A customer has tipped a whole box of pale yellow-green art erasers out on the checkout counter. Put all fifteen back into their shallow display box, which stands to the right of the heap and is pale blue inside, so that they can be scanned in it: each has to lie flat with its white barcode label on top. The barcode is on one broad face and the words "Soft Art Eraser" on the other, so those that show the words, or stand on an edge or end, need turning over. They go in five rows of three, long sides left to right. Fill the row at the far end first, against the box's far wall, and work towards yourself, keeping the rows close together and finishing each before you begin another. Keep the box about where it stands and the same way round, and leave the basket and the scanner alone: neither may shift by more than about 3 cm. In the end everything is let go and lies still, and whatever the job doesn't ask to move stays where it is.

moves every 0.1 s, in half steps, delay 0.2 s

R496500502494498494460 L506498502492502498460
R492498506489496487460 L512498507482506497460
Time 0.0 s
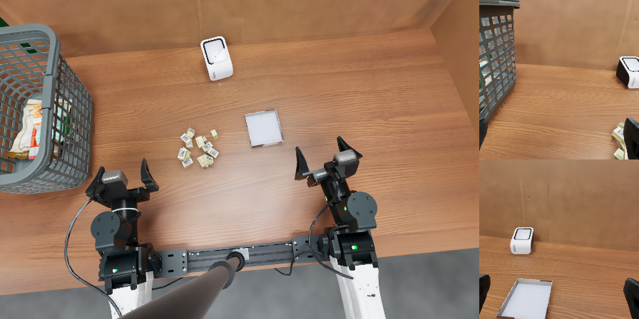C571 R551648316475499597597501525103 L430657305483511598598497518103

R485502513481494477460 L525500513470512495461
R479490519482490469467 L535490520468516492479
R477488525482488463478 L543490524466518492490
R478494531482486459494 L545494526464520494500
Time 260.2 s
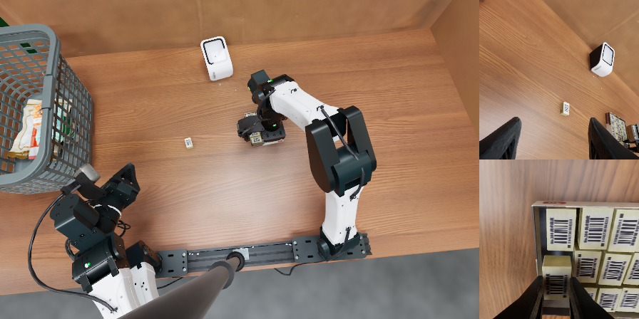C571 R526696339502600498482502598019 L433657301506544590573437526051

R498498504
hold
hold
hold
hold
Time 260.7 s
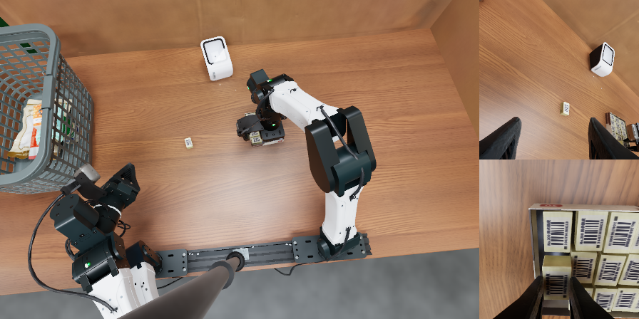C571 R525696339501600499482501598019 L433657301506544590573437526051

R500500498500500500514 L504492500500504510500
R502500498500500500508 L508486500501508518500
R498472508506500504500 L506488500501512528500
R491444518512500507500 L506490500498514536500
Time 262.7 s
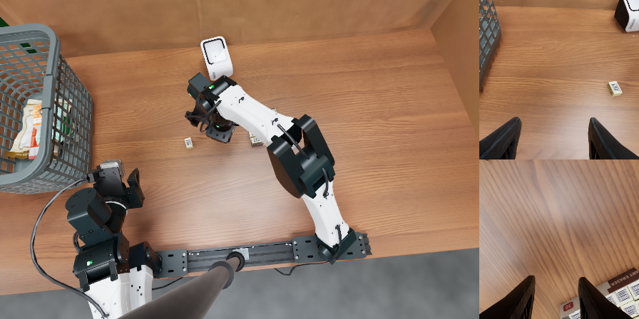C571 R487688338498600509544493589033 L431660301493552585600498509051

R424504496502564508500 L504488500
R424504498501564510500 L502492500
R430504499503560510500 L498496500
R454502500502548508500
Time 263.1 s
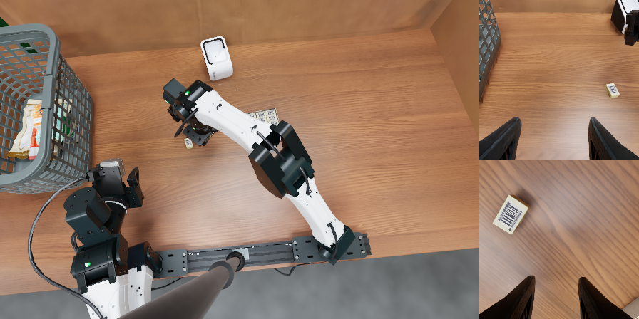C571 R473689338496599512568494573033 L432658301494551586600500508051

R466504500502544506500
R472506503502540506500
R470508504502536506500
R476510501502530504500
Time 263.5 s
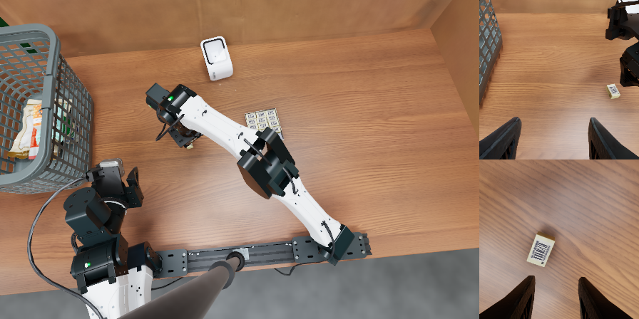C571 R464689337493599514582497557033 L432658301493551586600500508051

R482510501502530504500
R488510503502532504500
R490510507502532506500
R492512508502532506500
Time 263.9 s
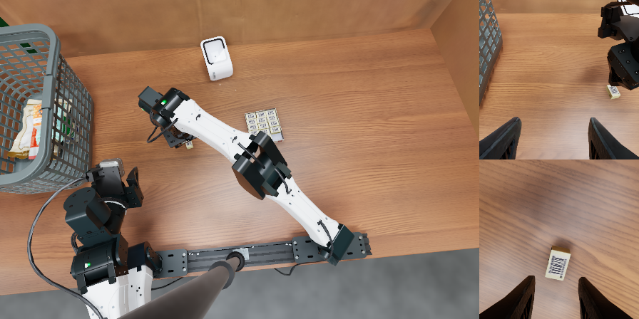C571 R460691337492598516589500545033 L432658301493551586600500508051

R500512504500528502500
R508514500496524496500
R508512498498516496500
R506510502500510498500
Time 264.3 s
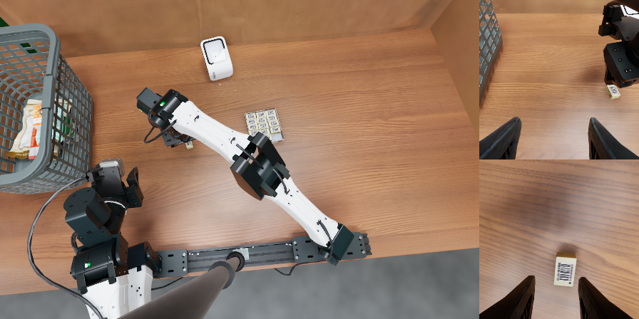C571 R459692337492598516594502533033 L432658301493551586600500508051

R506504502500506498500
R508504500
R508504500
R508504500
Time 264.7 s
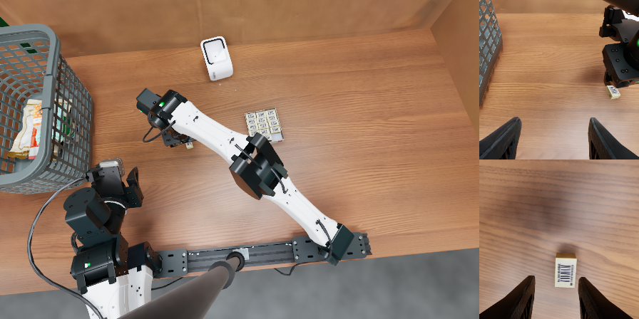C571 R459693337493598516596502530033 L432658301493551586600500508051

R506504502
R506504500
R506504500
R504502502
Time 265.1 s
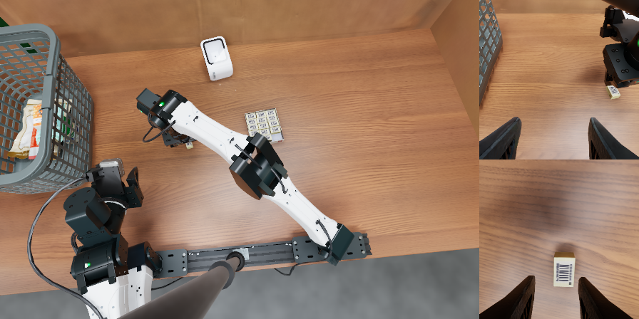C571 R459693337494599516596501529033 L432658301493551586600500508051

R502502500
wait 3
R504512498498500498500
R504522498498502496500
R506526496496502496500
R506528496496502496500
R504524496
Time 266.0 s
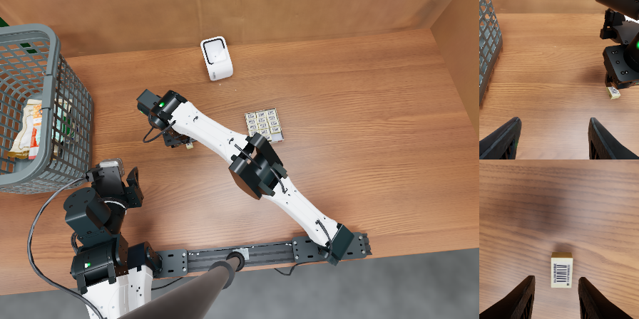C571 R460695337495599515596500528033 L432658301493551586600500508051

R504522496496502496500
R506524496
R504522498
R500508500
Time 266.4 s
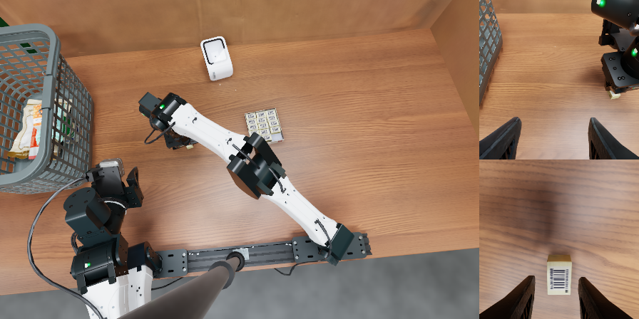C571 R461699336498599513596498528033 L432658301493551586600500508051

R502504500
hold
hold
hold
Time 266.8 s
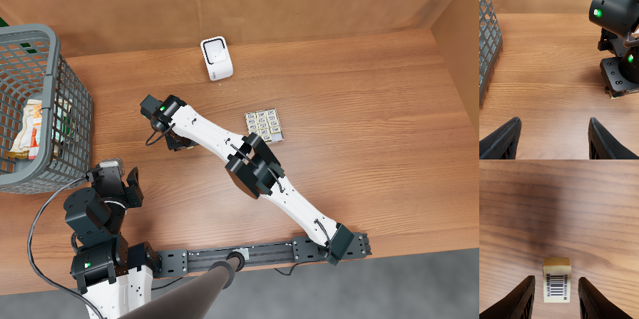C571 R461700336499599513596498527033 L432658301493551586600500508051

hold
R500496500
R498492502
R498490502
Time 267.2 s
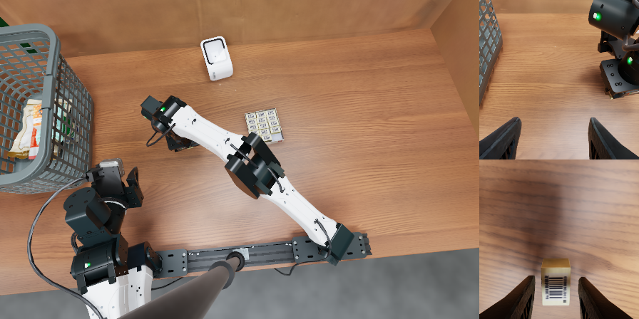C571 R461701336499599513596498527034 L432658301493551586600500508051

R498488502
R498488502
R498490502
R498490502
R500490502
R500490500
R498488500
R498490502
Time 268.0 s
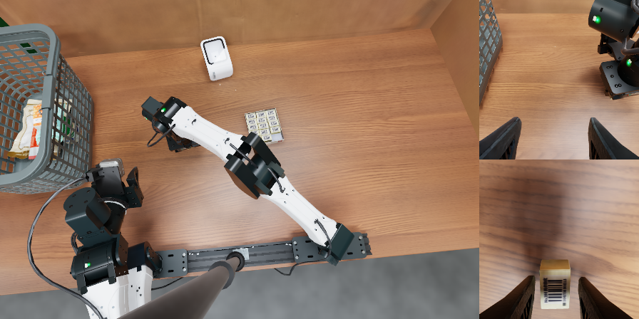C571 R462702336499599512596497527034 L432658301493551586600500508051

R498492502
R498496502
hold
hold
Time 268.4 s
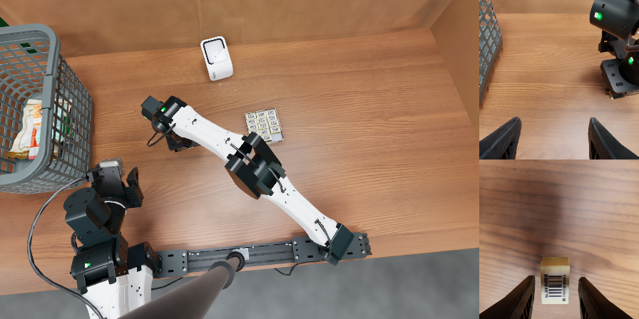C571 R461700336498599513596498527034 L432658301493551586600500508051

hold
hold
hold
hold
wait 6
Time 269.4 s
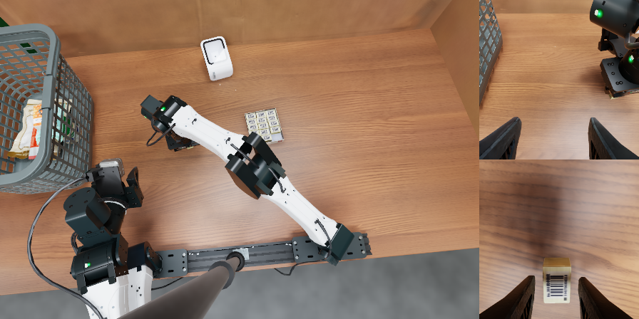C571 R461700336498599513596498527034 L432658301493551586600500508051

R502502498498498498479
R502502498498500498479
R500506500500500498489
R502512498498500498494
R504514498498500498494
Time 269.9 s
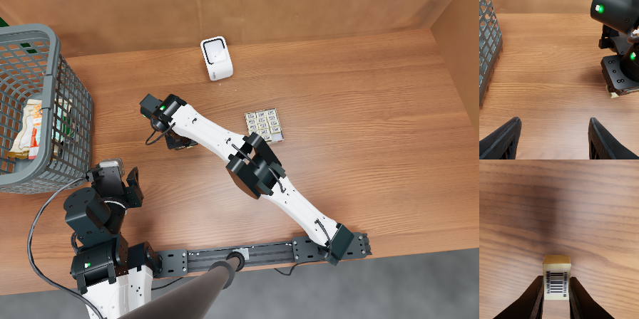C571 R461698336498599514596499527019 L432658301493551586600500508051

R502514498498500498494
R504502496500498498504
R504492494
R506466500502490500500
R506438508504480502500
R524444507502464500500
R534454508500452502500
R566470505496448498500
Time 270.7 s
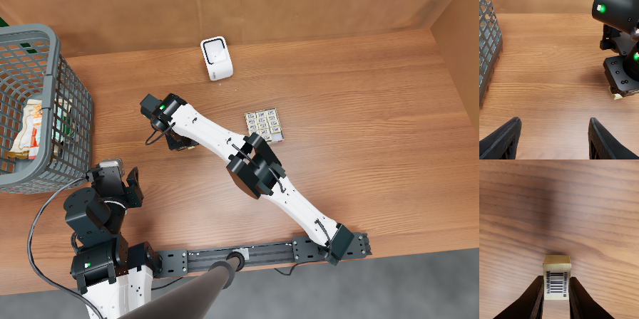C571 R462696336499599513594497534019 L432658301493551586600500508051

R586482506492446496500
R566486503494458498500
R564482501494456500500
R566480497494452502500
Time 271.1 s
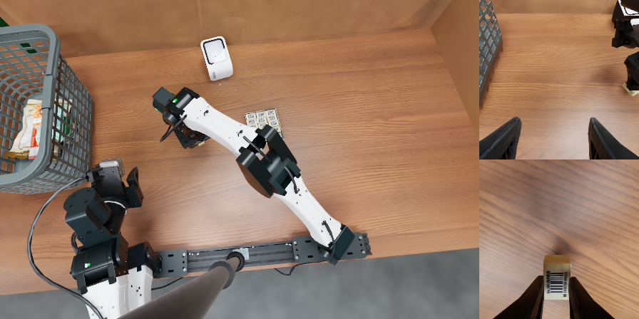C571 R474694338500599511584494554019 L432658301493551586600500508051

R554480497494458502500
R562476503496458504500
R568480499496454506500
R560482495496460504500
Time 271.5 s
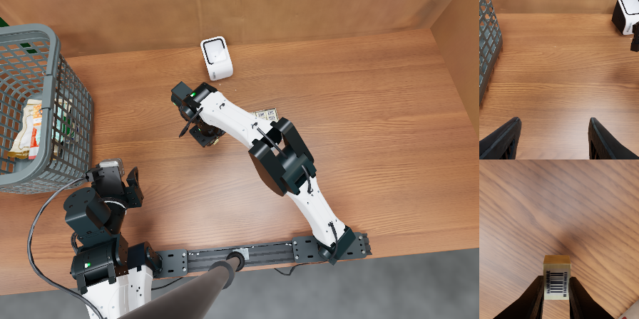C571 R483694338500600508572494569019 L432658301493551586600500508051

R564480499496458506500
R568482499496454506500
R558484495496460506500
R562484499498458508500
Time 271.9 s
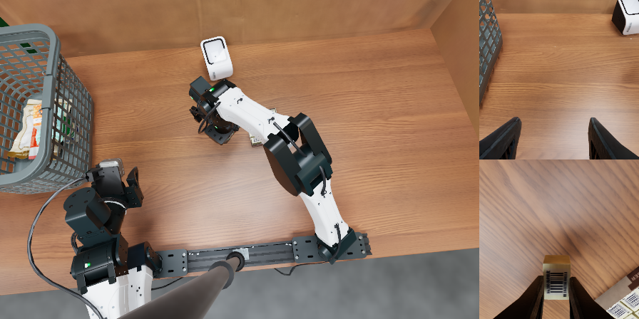C571 R495693339499600506558496582019 L432658301493551586600500508051

R566484495498456508500
R556484493496462508500
R562484497498460508500
R566486495498456510500
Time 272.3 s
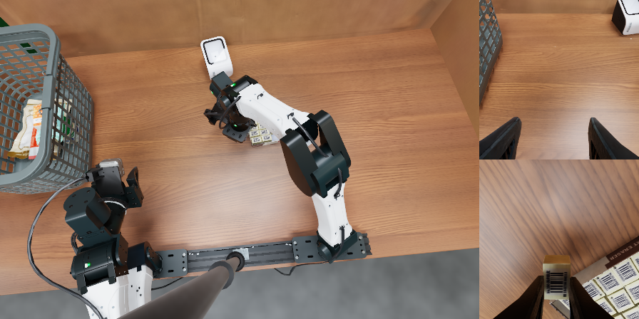C571 R506691340498600504543497590019 L432658301493551586600500508051

R554488493498462510500
R558486497500462510500
R560488495499460512500
R554488493500464510500
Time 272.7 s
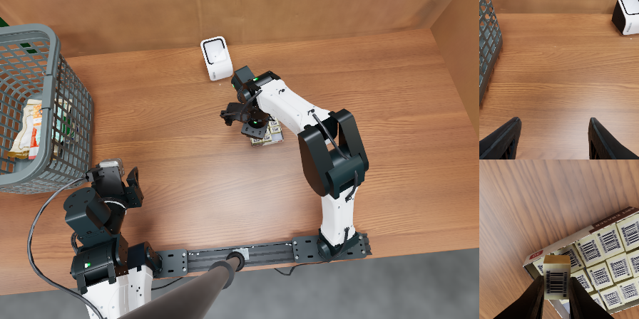C571 R516691341496600503528498596019 L432658301493551586600500508051

R550490494500466510500
R538492492501468510500
R537496490500470510500
R532494492500474510500
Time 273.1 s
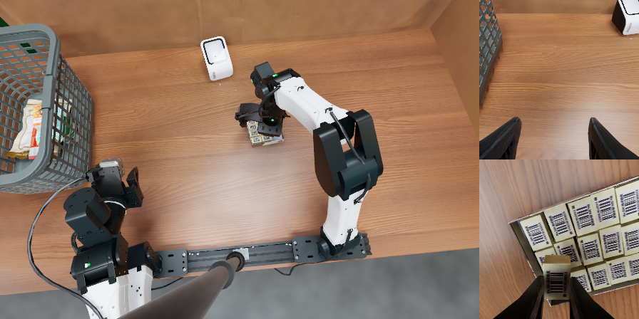C571 R526690341494600502513499599019 L432658301493551586600500508051

R522494491500478510500
R516496491501476510500
R512496491501472512500
R512496493501470512500
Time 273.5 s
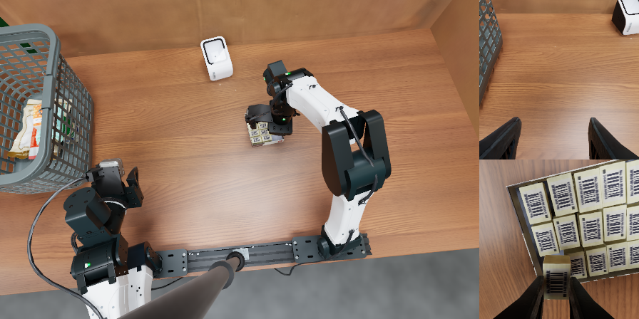C571 R531690342493600501503499600019 L432658301493551586600500508051

R512498493501470512500
R504500492501472510500
R497504490500474510500
R493502490500482508500
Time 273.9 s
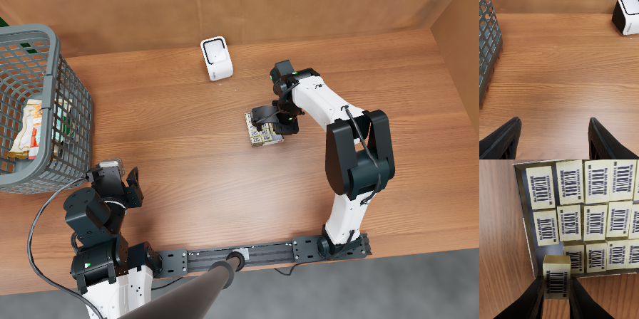C571 R534691342490600501490498599019 L432658301493551586600500508051

R493502488498488508500
R495502488498494508500
R495502488498496508500
R495502488498498508500
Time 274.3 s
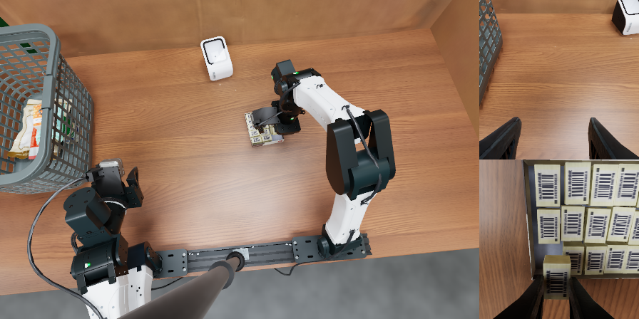C571 R533691343490599501483497598019 L432658301493551586600500508051

R495502486496498508500
R497500490498498506500
R498496496
R500496498
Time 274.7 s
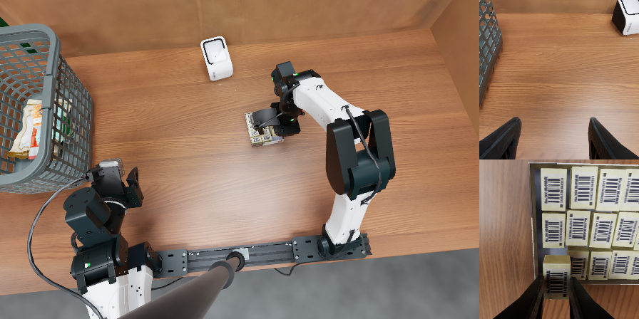C571 R533692341488599499482498598019 L432658301493551586600500508051

R500494502
hold
hold
hold
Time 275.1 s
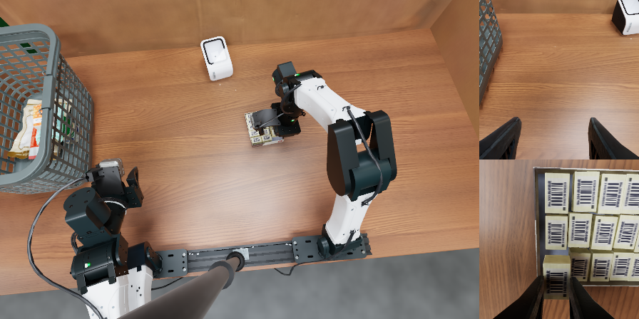C571 R533691341486599500481498598019 L432658301493551586600500508051

hold
R506508500498500498500
R508512500
R510514500
R506514498
R504512494
R502512496
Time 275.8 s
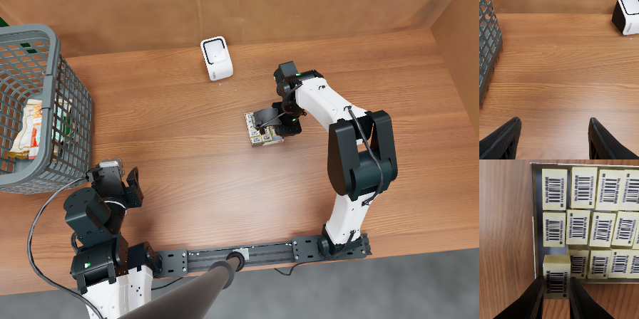C571 R533691341486599500482497598019 L432658301493551586600500508051

R502510496
R502510498
R502510498
R502510498
R502510496
R502510496
R502508498
R502512498494500498500
R502518496494500498500
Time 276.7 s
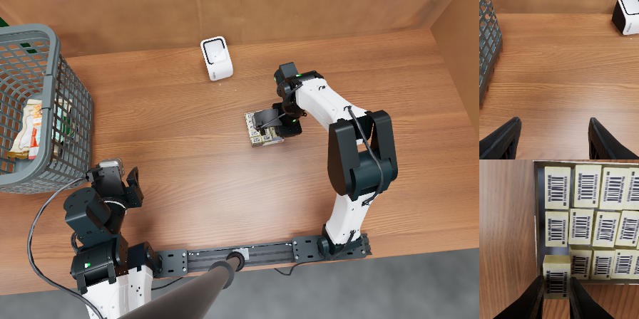C571 R534692341486599500481498598019 L432658301493551586600500508051

R502518496494500498500
R502508498
R502504500
hold
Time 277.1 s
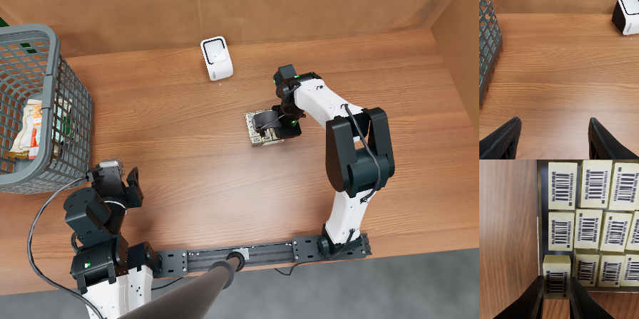C571 R534695340487599497481501598019 L432658301493551586600500508051

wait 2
R500502504
R500500508502500500500
R500498508
R500496510
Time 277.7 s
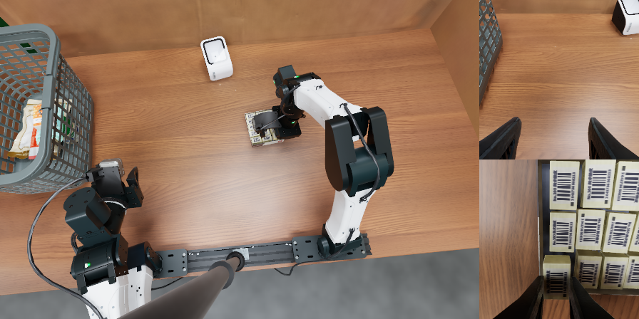C571 R534696340487599496481502598019 L432658301493551586600500508051

R500496508
R500496508
R500496508
R500496508
R500496506
R500496506
R500496506
R500496506
R500496506
R498496506
R498496504
R500498502
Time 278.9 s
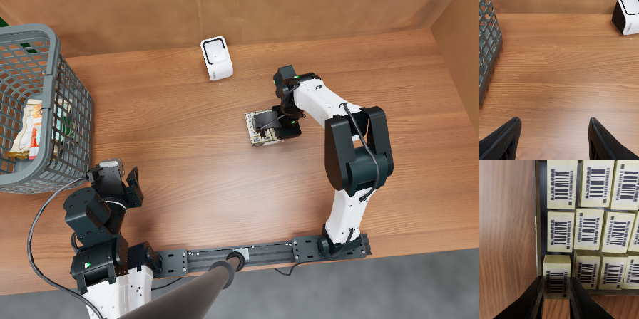C571 R534695341487599497481501598019 L432658301493551586600500508051

R500498502
hold
R500498500500500500514
R500500498500500500508
hold
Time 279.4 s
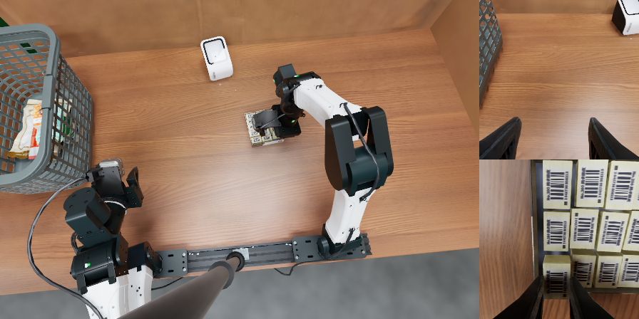C571 R534695341487599497481500598023 L432658301493551586600500508051

hold
hold
hold
hold
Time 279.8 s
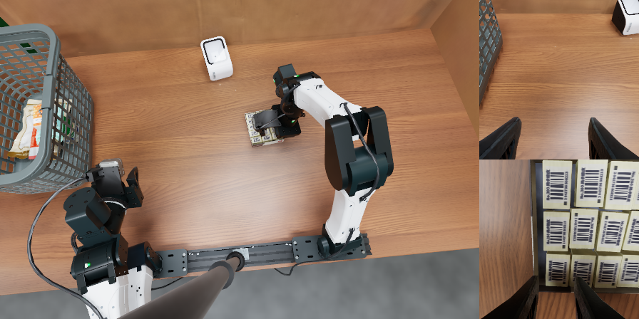C571 R534695341487599497481500598027 L432658301493551586600500508051

R498468506504500500500
R495436512510500502500
R487416515512498499500
R477406513512496497500
R473424525508498490523
R471448529505500488523
R472472531501502488511
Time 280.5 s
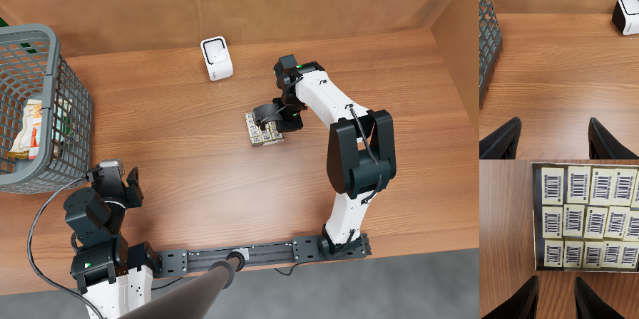C571 R533684343490599499480499598038 L432658301493551586600500508051

R481498521495504486500
R485506513493504488500
R485496517499504488500
R485486523503506488500
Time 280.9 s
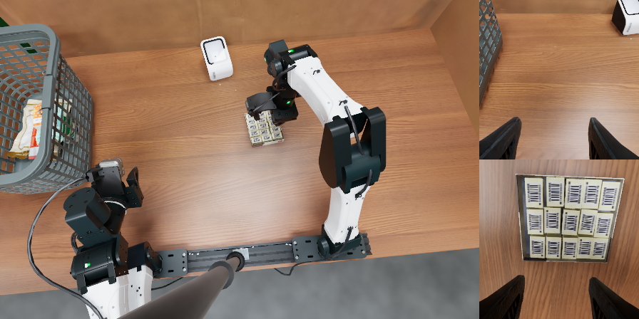C571 R530680348495600499480500598049 L432658301493551586600500508051

R487490517502504492500
R488498507500504494500
R492504498
R490506496
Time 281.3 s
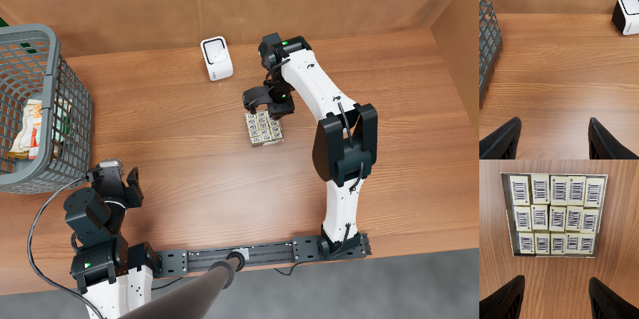C571 R529678352498600501482499598049 L432658301493551586600500508051

R488504493
R488504495
R490504496
R494502498
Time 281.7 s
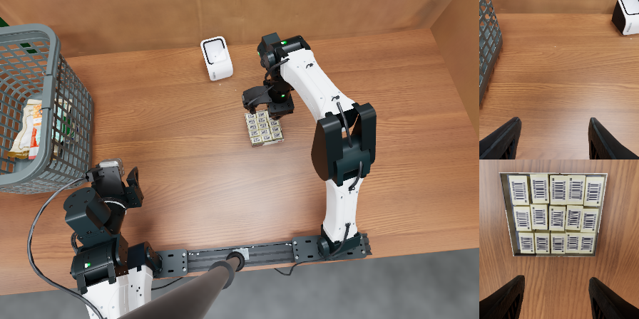C571 R529678351500600500483500598049 L432658301493551586600500508051

hold
hold
hold
hold
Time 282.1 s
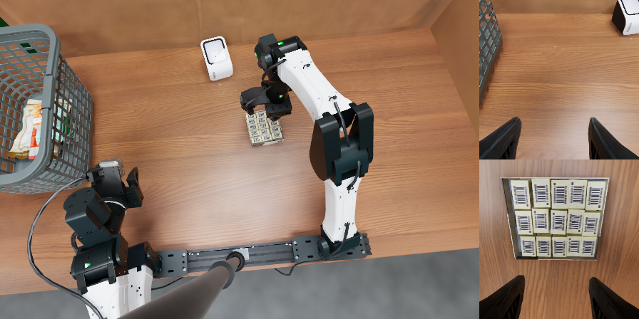C571 R528678351500600500483500599049 L432658301493551586600500508051

hold
hold
hold
hold
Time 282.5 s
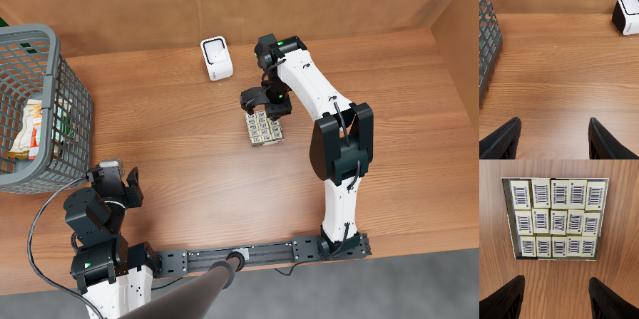C571 R528678351500600500483500599049 L432658301493551586600500508051

hold
hold
hold
hold
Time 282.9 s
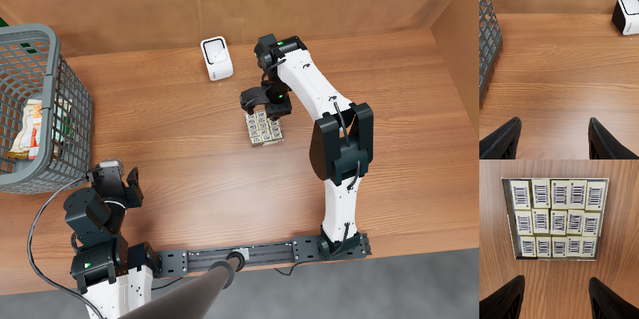C571 R528678351500600500483500599049 L432658301493551586600500508051

hold
hold
hold
hold
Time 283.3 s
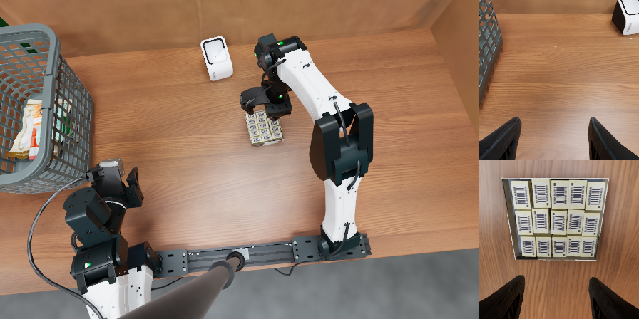C571 R528678351500600500483500599049 L432658301493551586600500508051

done
